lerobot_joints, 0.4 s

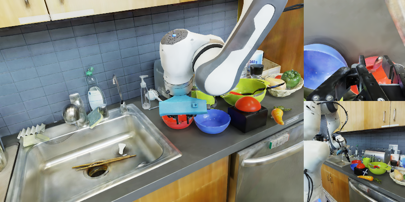R joints 28 17 0 -128 -37 148 94, 525 236 76, 27 -21 -94, 58 82 -1, 34. Camera -25 587 481, 83 -36 -43, -45 -89 -12
{"j1.pos": 28.2, "j2.pos": 17.1, "j3.pos": -0.3, "j4.pos": -127.8, "j5.pos": -37.5, "j6.pos": 148.1, "j7.pos": 94.1, "grip.pos": 39}

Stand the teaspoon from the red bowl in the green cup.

{"j1.pos": 28.1, "j2.pos": 21.1, "j3.pos": -1.0, "j4.pos": -125.1, "j5.pos": -38.4, "j6.pos": 150.2, "j7.pos": 95.0, "grip.pos": 39}
